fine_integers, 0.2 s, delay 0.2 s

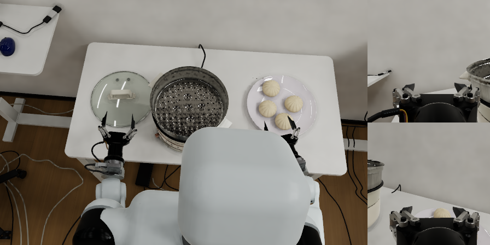R 476 -294 162, 96 23 -19, 26 -96 14, 90. L 427 294 229, 100 5 -5, 4 -98 -19, 90. Camera -49 31 1309, 39 2 -92, 7 -100 0
47646,-29387,16194,-23340,-4500,-19674,8980,42682,29427,22895,-21621,1474,-20388,8980

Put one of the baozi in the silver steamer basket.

49013,-29732,14656,-24363,-4621,-18234,8980,42682,29427,22895,-21621,1474,-20388,8980
